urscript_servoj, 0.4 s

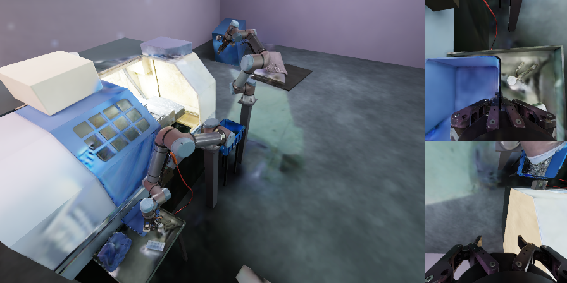R joints 45 -126 111 -95 -70 -42, 378 -444 418, 47 1 -88, -2 100 0, 88. L joints 164 -26 88 -154 -99 -15, 98 1060 -246, 16 0 -99, -99 0 -16, 4. Camera -584 1388 1117, 36 -64 -68, -87 -50 0
servoj([0.7887, -2.1947, 1.9364, -1.6538, -1.2252, -0.7326]) # right
rq_move(0) # right
servoj([2.8651, -0.4507, 1.5356, -2.6895, -1.7260, -0.2654]) # left
rq_move(243) # left

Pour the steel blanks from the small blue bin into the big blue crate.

servoj([2.8618, -0.3982, 1.5085, -2.7152, -1.7258, -0.2691]) # left
rq_move(165) # left
